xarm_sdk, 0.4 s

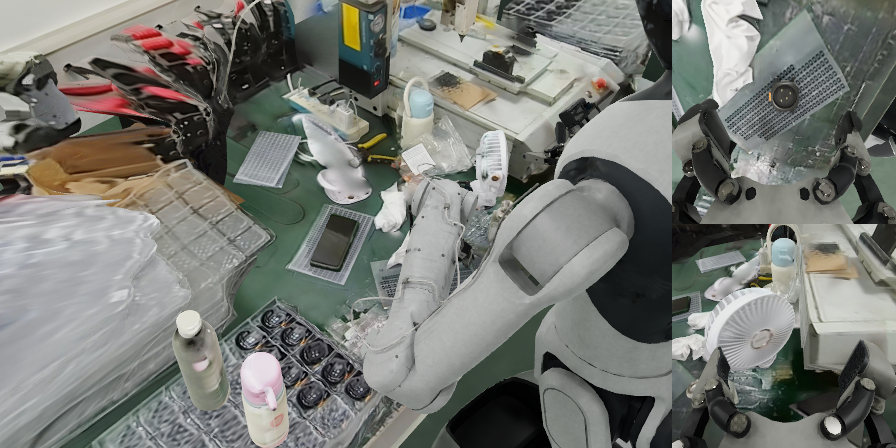R 359 -244 195, 96 15 -25, 15 -99 1, 120. L 305 88 91, 20 -32 -93, -89 -46 -3, 109. Camera -245 772 1075, 55 -41 -72, -60 -80 0
right.set_servo_cartesian([359.0, -244.3, 195.4, 176.9, -75.5, 11.9])
right.set_gripper_position(850)
left.set_servo_cartesian([305.4, 87.6, 90.6, -177.9, -22.2, -63.4])
left.set_gripper_position(773)

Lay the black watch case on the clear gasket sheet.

finish()
